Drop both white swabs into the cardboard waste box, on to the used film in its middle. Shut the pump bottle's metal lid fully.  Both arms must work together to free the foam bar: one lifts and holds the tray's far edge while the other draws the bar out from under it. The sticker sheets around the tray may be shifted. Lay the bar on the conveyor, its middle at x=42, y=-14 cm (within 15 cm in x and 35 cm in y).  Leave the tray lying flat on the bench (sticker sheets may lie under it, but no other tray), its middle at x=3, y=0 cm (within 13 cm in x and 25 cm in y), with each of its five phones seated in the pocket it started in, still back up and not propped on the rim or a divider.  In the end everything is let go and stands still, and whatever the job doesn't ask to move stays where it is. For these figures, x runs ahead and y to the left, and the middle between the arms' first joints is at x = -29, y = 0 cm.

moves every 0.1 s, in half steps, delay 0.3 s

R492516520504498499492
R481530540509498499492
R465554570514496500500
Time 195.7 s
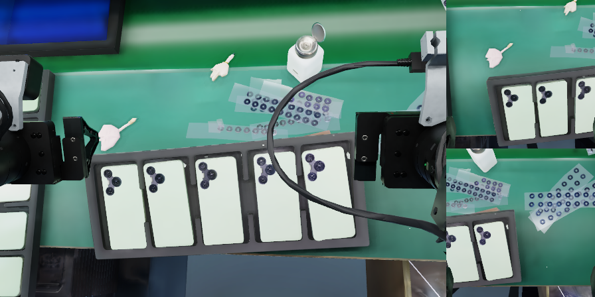C572 R538614285500588548600501497098 L433615289503589546600499496098

R455568586520496501500
R449580595521496503500
R447586596520498501500
R447590599520498501500
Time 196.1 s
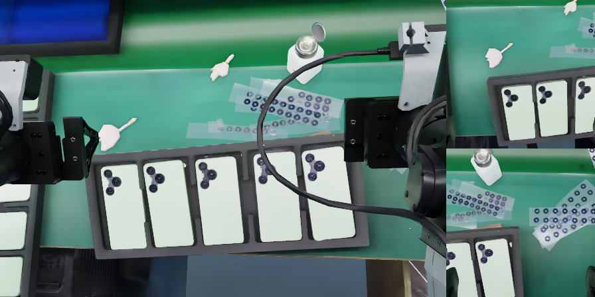C572 R533622298499582557600501501091 L433615289503589546600499496098

R448600601516498502500
R450600597516498502500
R452596596516498502500
R458584580513498501500
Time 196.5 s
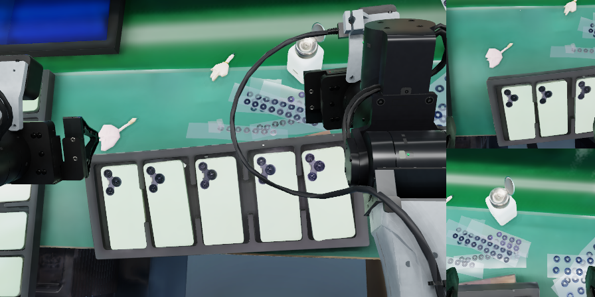C572 R524636317496572570600500506091 L433615289503589546600499496098

R463574566508498502500
R474554547506500501500
R480538535506500501500
R488522518
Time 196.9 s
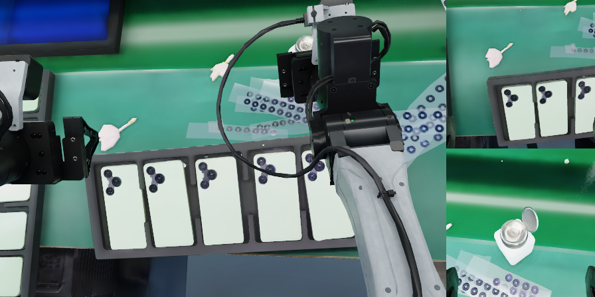C572 R517650332493564577600500509091 L433615289503589546600499496098

R491514508
R493508505
R493506505
R493506505
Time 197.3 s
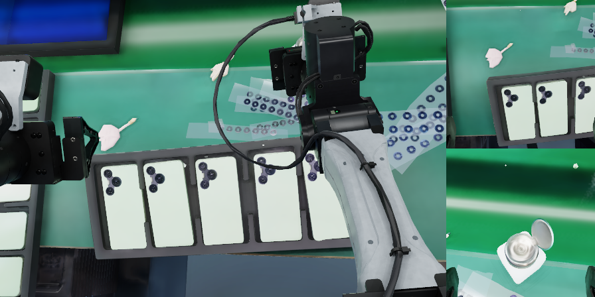C572 R515654336492562578600500509091 L433615289503589546600499496098

R493506505
R495506503
hold
hold
hold
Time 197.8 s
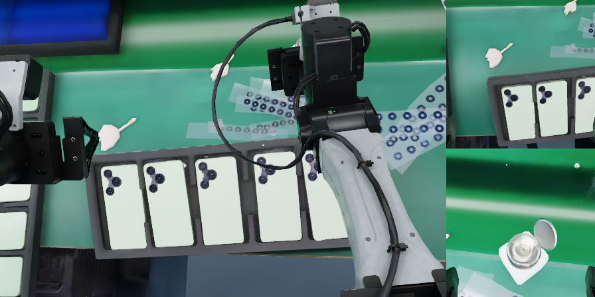C572 R514654337493562578600500509091 L433615289503589546600499496098

hold
R497510521
R496522544
R495528564
R495510581
R495492578510500500500
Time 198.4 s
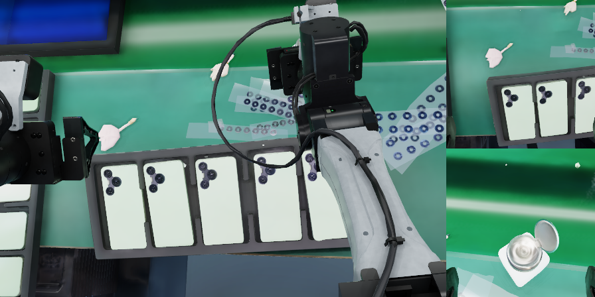C572 R514659338493564577600500509091 L433615289503589546600499496098

R496486568510500500500
R499480544507500500500
R500474529507500500500
R495466513507500500500
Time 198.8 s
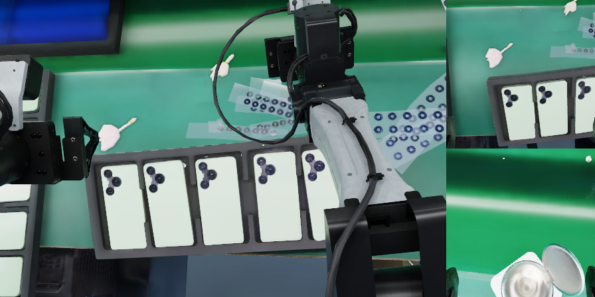C572 R513665348493565576600500509091 L433615289503589546600499496098

R487464506507500500500
R481462501507500500500
R481460496508500502500
R483456492508500502500
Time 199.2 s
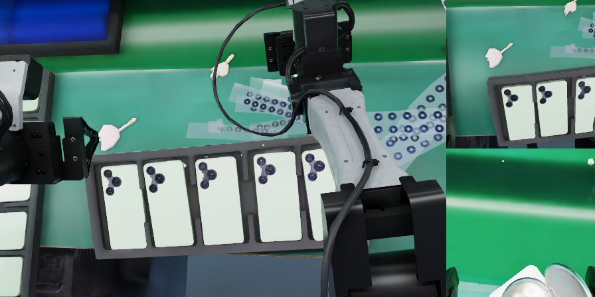C572 R512666350493565576600500509091 L433615289503589546600499496098

R484454487507502503500
R483454482506502501500
R483458482506502501500
R480464482
